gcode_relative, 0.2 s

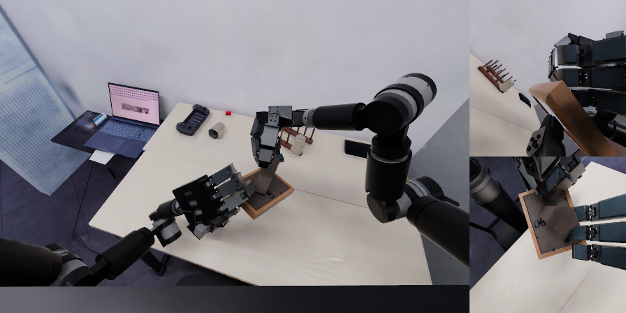R 419 -83 349, -66 10 -74, -72 19 67, 51, tips -112 -62 133, -114 -119 136, -90 -137 134, -67 -158 127. L 371 -29 278, 65 -66 -38, 27 -27 92, 13, tips -112 68 129, -105 107 118, -67 107 117, -43 123 111. Base. Camera 40 1 812, 65 -1 -76, 0 -100 1

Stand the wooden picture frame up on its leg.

T1 G91 G1 X7.0 Y-1.2 Z8.0 A0.1 B-0.2 C-0.1 S50.2
T2 G91 G1 X0.0 Y0.0 Z0.0 A0.0 B0.0 C0.0 S12.2
